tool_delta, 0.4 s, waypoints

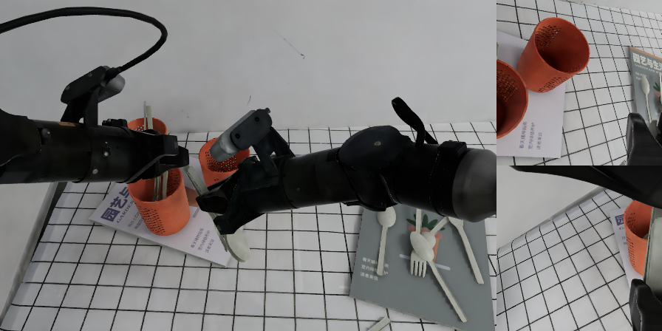R -66 381 289, -81 52 26, 44 25 87, 9. L -108 331 318, 55 63 55, 83 -48 -28, 12. Camera 580, -3 74 67, 100 4 0

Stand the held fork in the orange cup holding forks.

R500500500500500500491 L501502503500499499488
